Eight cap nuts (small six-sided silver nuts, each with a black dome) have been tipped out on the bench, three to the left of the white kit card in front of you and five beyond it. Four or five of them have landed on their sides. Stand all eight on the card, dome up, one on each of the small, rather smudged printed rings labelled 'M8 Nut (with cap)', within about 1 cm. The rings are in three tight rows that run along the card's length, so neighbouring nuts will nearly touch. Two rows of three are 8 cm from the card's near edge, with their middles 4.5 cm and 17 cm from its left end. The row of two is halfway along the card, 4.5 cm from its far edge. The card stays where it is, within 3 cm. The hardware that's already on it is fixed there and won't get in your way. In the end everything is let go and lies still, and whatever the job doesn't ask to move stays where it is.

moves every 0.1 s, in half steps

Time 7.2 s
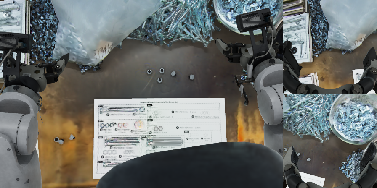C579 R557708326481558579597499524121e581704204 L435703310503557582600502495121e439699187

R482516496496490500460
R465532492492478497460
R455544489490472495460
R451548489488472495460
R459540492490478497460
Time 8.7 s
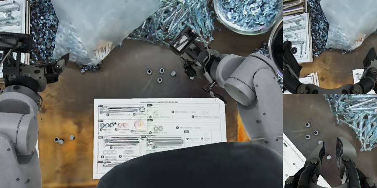C579 R524737318450576542563499578020e584702219 L435703310503557582600502495121e439699187

R453544491495474491500
R459540492495478493500
R457536492495476493500
R457538492495474491500
R464530494495478491500
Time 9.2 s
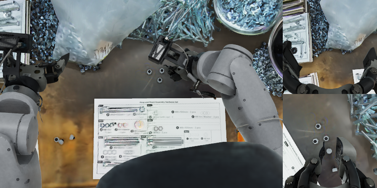C579 R513748315448581527544499590020e581701228 L435703310503557582600502495121e439699187

R472524495495474491500
R474522495495470489500
R484512500497480492500
R488508501499478492500e510480545
R488510497497468490500e514470558
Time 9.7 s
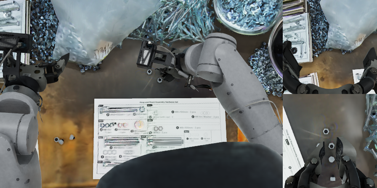C579 R507752313449585511521500598020e579697238 L435703310503557582600502495121e439699187

R496512502498464484500
R498510504500466484500
R492508501501464486500e496464558
R490508501501464486500e496460560
R503506506501480490500
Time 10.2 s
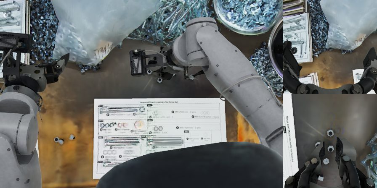C579 R505754313459591497490499600020e579689252 L435703310503557582600502495121e439699187

R500504504501486492500
R494508497501480492500
R494504499501486494500
R507502507500496496500
R506502503e509488511
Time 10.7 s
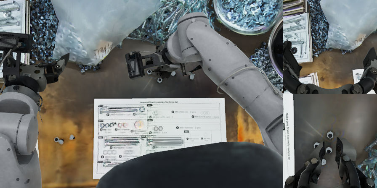C579 R504755312462592493481500598020e578685258 L435703310503557582600502495121e439699187

R504502500e509490507
R506502503
R504500502
hold
hold
hold
